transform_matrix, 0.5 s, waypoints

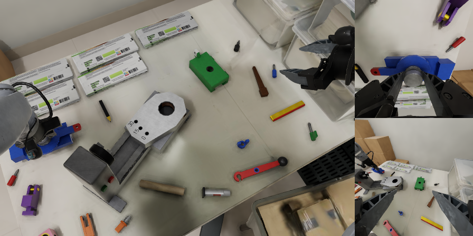R 357 -385 296, 76 32 -57, 36 -93 -5, 82. L 578 195 59, 24 -1 -97, 6 100 0, 40. Camera 117 23 809, 41 -21 -89, -47 -89 0
right matrix: 0.546 0.363 0.755 0.357 0.169 -0.931 0.325 -0.385 0.820 -0.050 -0.570 0.296; gripper: 0.082
left matrix: -0.969 0.062 0.239 0.578 0.060 0.998 -0.014 0.195 -0.240 0.000 -0.971 0.059; gripper: 0.040

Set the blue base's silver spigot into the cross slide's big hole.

right matrix: 0.738 0.357 0.572 0.391 -0.064 -0.807 0.586 -0.183 0.671 -0.470 -0.573 0.304
left matrix: -0.942 -0.332 0.057 0.567 -0.332 0.884 -0.329 0.188 0.058 -0.328 -0.943 0.142; gripper: 0.000
